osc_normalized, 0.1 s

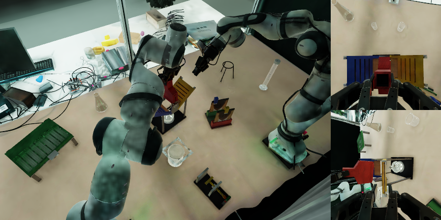R 531 -230 292, -14 81 -57, 10 -56 -82, 29. L 499 -19 352, 14 3 -99, 19 -98 0, 37. Camera -189 381 1154, 52 -29 -80, -49 -87 0

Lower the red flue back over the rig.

[0.000, 0.000, 0.000, 0.000, 0.000, 0.000, 0.33, 0.007, 0.001, -0.003, 0.000, 0.000, 0.000, 1.00]
